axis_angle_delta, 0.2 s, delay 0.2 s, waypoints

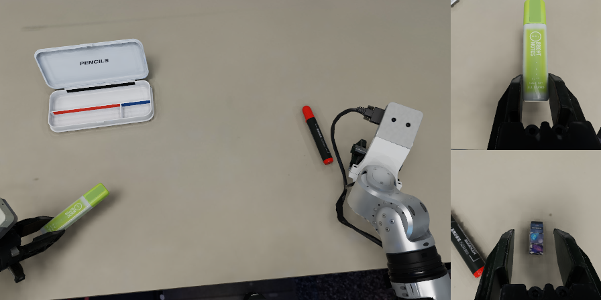R 376 -292 62, 73 -36 -58, -44 -90 0, 39. L 258 244 65, 53 -62 -57, -75 -66 2, 24. Camera 89 -20 665, 44 -2 -90, -4 -100 0

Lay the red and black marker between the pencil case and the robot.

right position: 0.3 2.0 -0.4; rotation: 0.00 0.05 1.00 10.0; gripper: 3.9
left position: 0.0 0.0 0.0; rotation: 0.25 0.92 0.31 0.1; gripper: 0.0
